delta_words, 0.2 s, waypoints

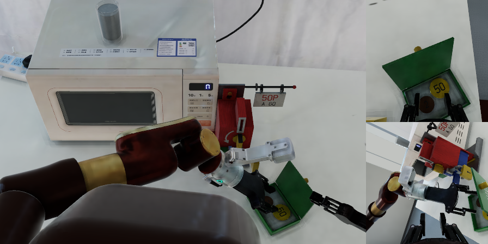R 271 765 423, -79 12 60, 35 89 29, 26. L 209 899 498, 69 72 -1, -1 0 -100, 44. Camera 939, 0 78 63, 100 0 0

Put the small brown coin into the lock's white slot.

R right 0 tipaway 0 open 1 L left 6 up 3 away 7 tipaway 0 close 1
